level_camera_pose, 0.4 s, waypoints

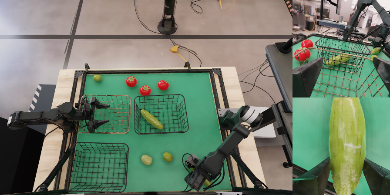R 269 1006 38, 10 99 -10, 75 -1 66, 46. L -209 869 318, 100 7 6, 7 -17 -98, 80. Camera 1033, -1 90 43, 100 1 0
R567751259510599490575499566046 L448717330600507506507483402080

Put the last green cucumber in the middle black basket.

R567747260510599490575499566024
